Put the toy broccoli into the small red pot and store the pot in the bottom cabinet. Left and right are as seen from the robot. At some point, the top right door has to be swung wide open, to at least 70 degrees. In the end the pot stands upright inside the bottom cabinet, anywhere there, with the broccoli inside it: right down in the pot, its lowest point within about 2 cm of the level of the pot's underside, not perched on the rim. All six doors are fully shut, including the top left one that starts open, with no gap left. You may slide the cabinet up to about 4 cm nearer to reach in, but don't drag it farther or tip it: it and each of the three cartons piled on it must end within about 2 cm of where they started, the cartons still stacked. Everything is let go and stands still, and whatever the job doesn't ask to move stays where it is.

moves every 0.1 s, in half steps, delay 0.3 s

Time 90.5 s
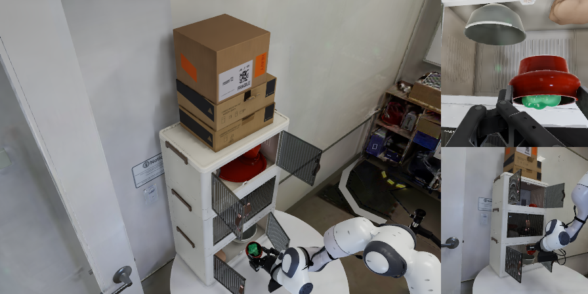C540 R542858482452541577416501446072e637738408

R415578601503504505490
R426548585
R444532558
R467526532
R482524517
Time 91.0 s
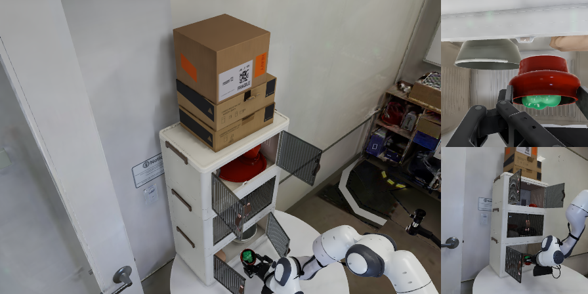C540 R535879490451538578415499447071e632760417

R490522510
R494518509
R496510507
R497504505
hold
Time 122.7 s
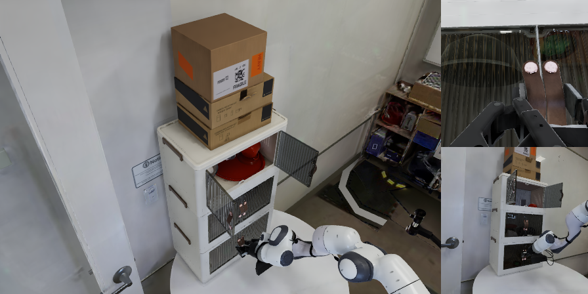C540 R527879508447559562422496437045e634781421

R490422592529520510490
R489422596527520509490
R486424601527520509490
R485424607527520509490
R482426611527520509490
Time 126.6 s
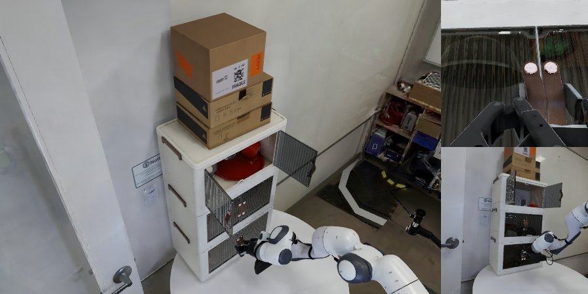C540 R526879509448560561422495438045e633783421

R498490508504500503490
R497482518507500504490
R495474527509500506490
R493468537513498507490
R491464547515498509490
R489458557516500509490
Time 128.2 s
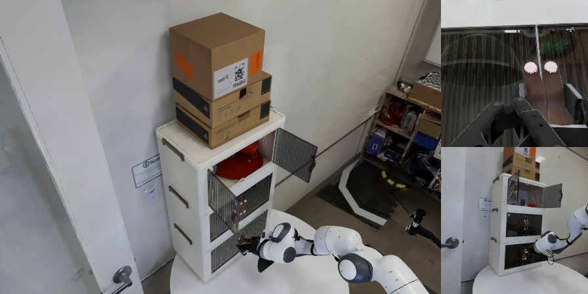C540 R528879511444558559425495434045e635786422

R452444607522510513490e474650454
R449448614522512513490e470672445
R448450620522512513490e467694432
R447450624524512515490e461708421
R444448628526512515490e456712414
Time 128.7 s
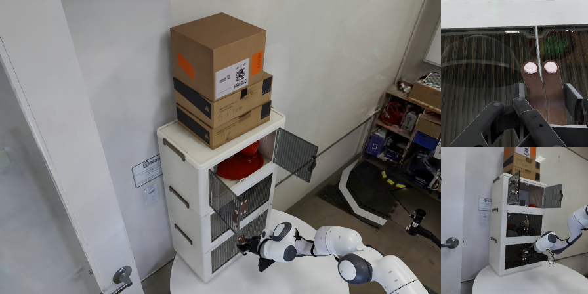C540 R528879511444559558426495433045e635787422

R444450628526512515490e455720409
R447452626527514518490e455720408
R500500500500500500490
hold
R500500498
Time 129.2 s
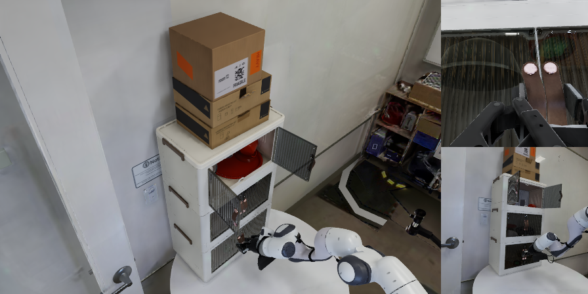C540 R527879512444562556426495432045e635788422

hold
R496492507504504503490
R493486517505506503490
R489482526509508506490
R485478534511510506490
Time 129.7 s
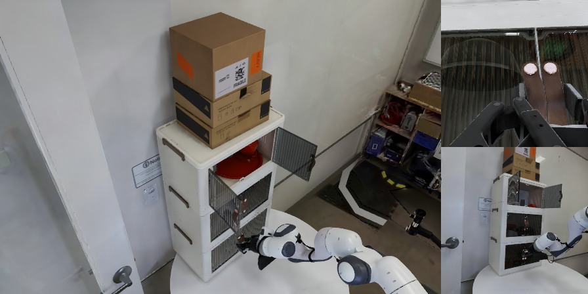C540 R527879512444562556427495432045e635789422

R481474543515514509490
R477468553516516509490
R473462562518518510490
R470454571520520512490
R466444581524522513490
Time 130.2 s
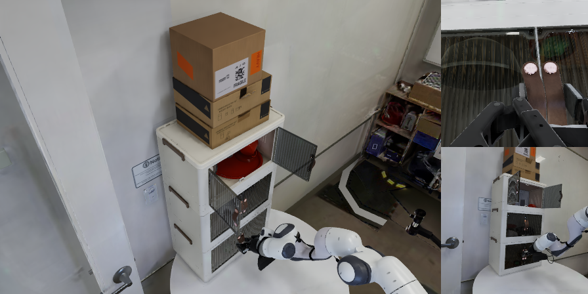C540 R527879512444561557426495433045e635789422

R464440591526526515490
R463440595526526515490
R461438602527526516490e463594460
R458436608527526516490e462608456
R456430611527526516490e461620449
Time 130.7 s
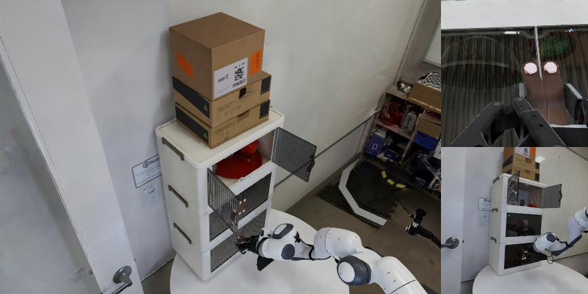C540 R526879512444560558426495433045e635789422

R452428617527526516490e459638441
R452428617527526516490e457638440
R452428617527526516490e458636443
R453430615529528516490e457642439
R450428621529528516490e452662425
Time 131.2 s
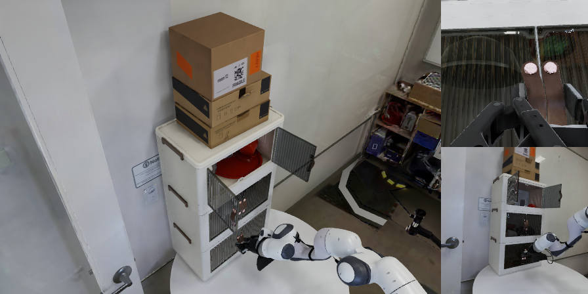C540 R526879512444560557426495433045e635790422

R450422617529528516490e457644437
R500500500500500500490
hold
R500500498
hold
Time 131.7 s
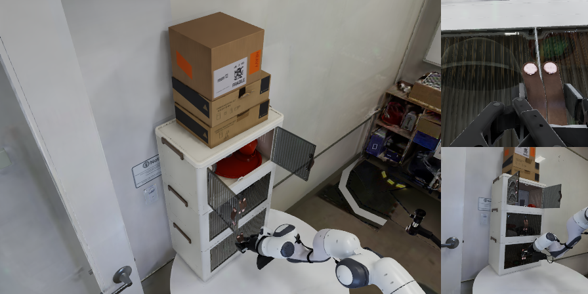C540 R526879513444561556426494433045e634791421

hold
Re507496505
Re507496505
hold
hold
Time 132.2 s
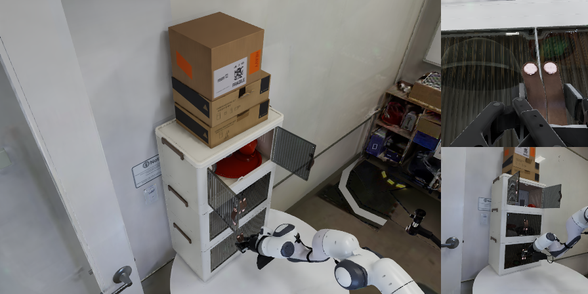C540 R526879513444561556426494433045e633791421

hold
hold
R500500498500500500527
R500500498500500500527
R500500498500500500527
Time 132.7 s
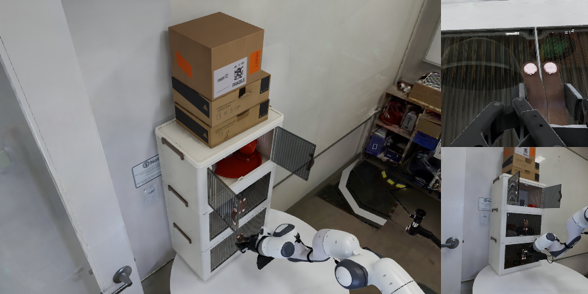C540 R526879513444561556426494433045e633791421

R502500498500500500519
R506502501500502498510
R507504504
R505504505
R501502504
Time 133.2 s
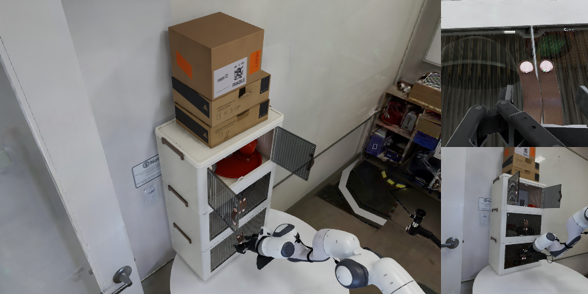C540 R526879512443560556427494432072e634791421

hold
hold
hold
hold
hold
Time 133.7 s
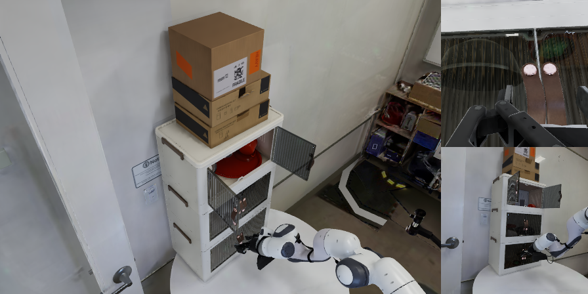C540 R526880513444561556426494433072e634791421

R505492493502502498517
R513484486502506498517
R518478479504510499514
R523470476504512499500
R535462466505516497500
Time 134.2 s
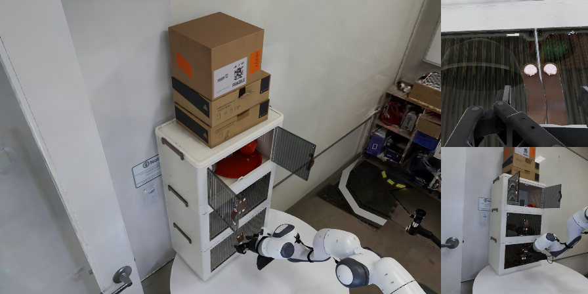C540 R527880513445561557426495433080e634789421

R547458456505518497500
R544468462503514496500
R537478469500508498500
R528488481
R522496492
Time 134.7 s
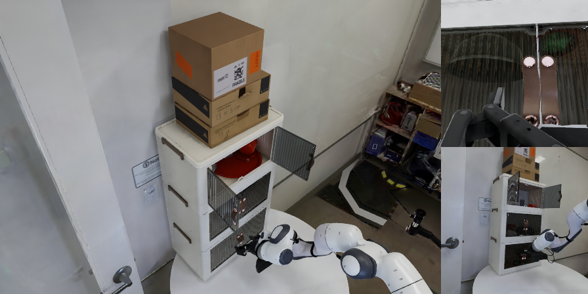C540 R529875509451558565420500440089e635777422

R515500497
R510500500
R506498501
R500496502
R498496502
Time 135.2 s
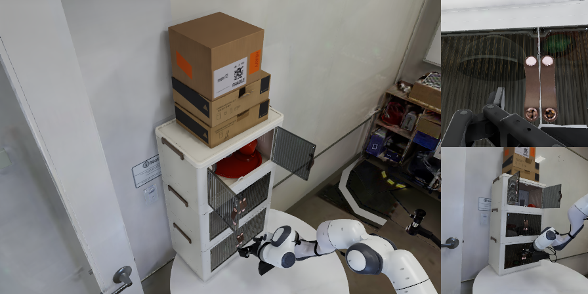C540 R533873506454559566419501442089e637768422

R496496501
hold
hold
hold
hold
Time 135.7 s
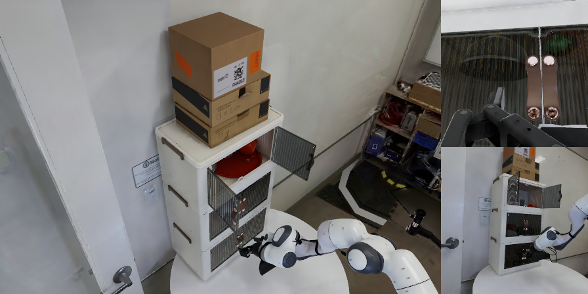C540 R533873506453559566418500442089e638768422

Re498500500
R498494500e498496498
R498486498501500496500e499488496
R499476496499498494500e497476493
R498464491500498492500e498464489
R499454485498496487500e496452487
R502444482499496485500e496440481
R504436478499494484500e496430477
R509426477497494483500e498422471
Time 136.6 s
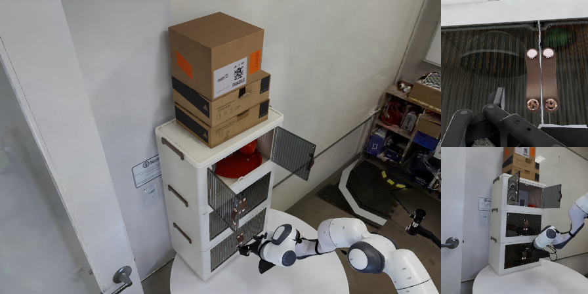C540 R532869506454559566419501442089e638765422

R511418476498492481500e498414467
R515408474498492481500e501408462
R518400473497492483500e505404456
R520392473497492483500e508400451
R524386472497492485500e511398443
